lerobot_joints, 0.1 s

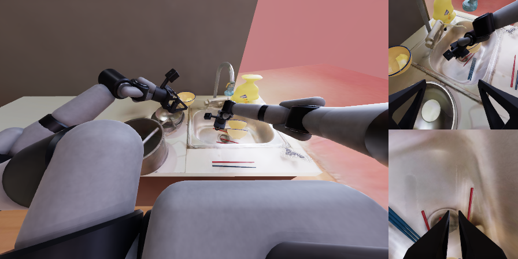R joints -55 19 -67 -65 14 45 -37, 595 -100 -81, 21 11 -97, 93 -34 16, 15. L joints -15 69 3 -139 58 47 -36, 501 120 184, 38 -72 -57, -88 -47 0, 89. Torso joints 628. Base. Camera 63 60 459, 69 0 -72, 0 -100 0
{"right_j1.pos": -55.2, "right_j2.pos": 18.7, "right_j3.pos": -66.8, "right_j4.pos": -65.4, "right_j5.pos": 13.6, "right_j6.pos": 45.4, "right_j7.pos": -36.9, "right_grip.pos": 17, "left_j1.pos": -15.3, "left_j2.pos": 68.7, "left_j3.pos": 3.1, "left_j4.pos": -138.7, "left_j5.pos": 57.6, "left_j6.pos": 47.2, "left_j7.pos": -36.0, "left_grip.pos": 99, "t1.pos": 627.8, "forward.pos": 0.0, "left.pos": 0.0, "turn_left.pos": 0.0}

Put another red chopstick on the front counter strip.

{"right_j1.pos": -53.8, "right_j2.pos": 11.9, "right_j3.pos": -62.7, "right_j4.pos": -53.1, "right_j5.pos": 7.2, "right_j6.pos": 41.1, "right_j7.pos": -40.6, "right_grip.pos": 17, "left_j1.pos": -15.3, "left_j2.pos": 68.7, "left_j3.pos": 3.1, "left_j4.pos": -138.7, "left_j5.pos": 57.6, "left_j6.pos": 47.2, "left_j7.pos": -36.0, "left_grip.pos": 99, "t1.pos": 627.8, "forward.pos": 0.0, "left.pos": 0.0, "turn_left.pos": 0.0}
